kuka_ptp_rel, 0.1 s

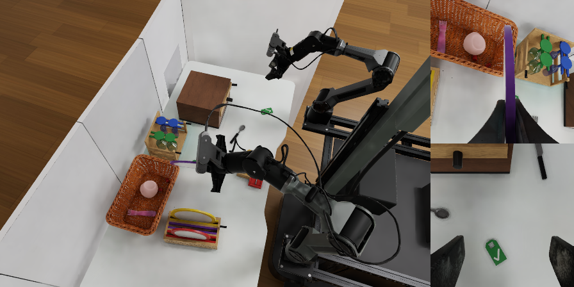R joints -15 55 -44 9 52 -18, 244 -340 240, 53 1 -85, 0 -100 0, 68. L joints -24 74 -68 15 43 -47, 360 198 329, 69 -14 -71, 18 -92 36, 6. Camera 206 568 1107, 15 -50 -85, -96 -29 0

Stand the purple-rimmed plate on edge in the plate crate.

R: GRIP(67.3)
L: PTP_REL {A1 0.79, A2 -0.45, A3 -0.33, A4 -0.12, A5 1.15, A6 1.28}
L: GRIP(0.0)
